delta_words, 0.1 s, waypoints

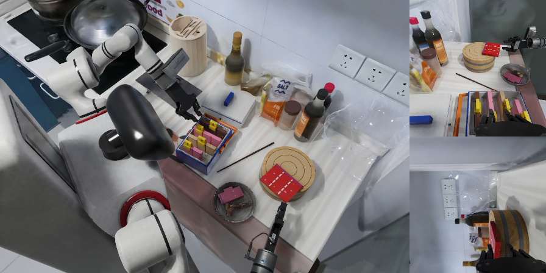R 229 889 302, 41 0 91, 0 100 0, 31. L -33 821 602, 60 71 -37, -53 0 -85, 21. Camera 978, 0 84 54, 100 0 0

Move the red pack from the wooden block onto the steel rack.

R right 15 away 30 tipaway 0 close 1 L right 1 tipaway 0 open 1
